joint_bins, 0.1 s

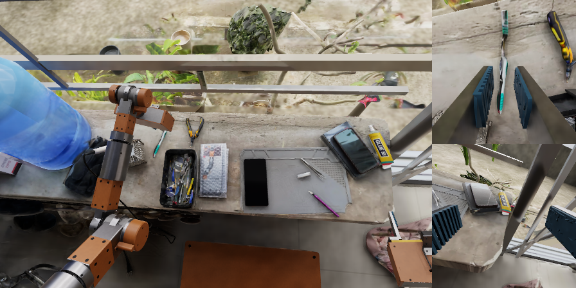R joints 70 -69 -83 -118 14 29 -8, 392 -401 143, 94 -1 -35, 10 -96 27, 88. L joints -133 -98 93 -59 3 93 4, 654 344 73, 15 -3 -99, -20 -98 0, 20. Camera 304 33 870, 34 12 -93, 8 -99 -10

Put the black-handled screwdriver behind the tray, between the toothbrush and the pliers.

128 128 128 128 128 128 128 255 136 127 133 115 129 134 124 56
